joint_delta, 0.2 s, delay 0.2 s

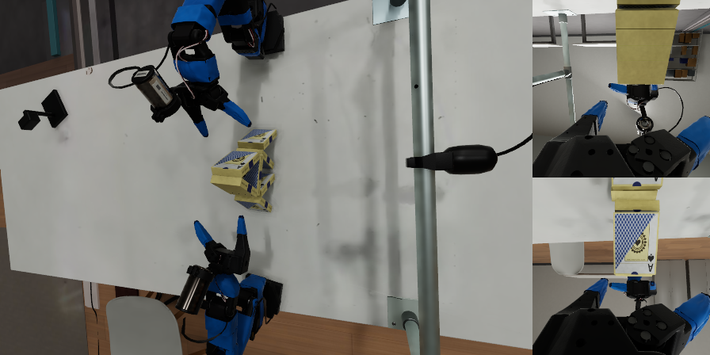R joints 9 -41 17 57 94, 17 -78 214, 9 83 -54, -100 10 -2, 85. L joints -2 -65 56 20 93, -15 84 208, -10 -98 -18, 99 -10 0, 84. Camera -251 -32 645, 36 7 -93, -93 -1 -36

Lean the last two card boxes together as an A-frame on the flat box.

R506465492545501501 L499456485559495501
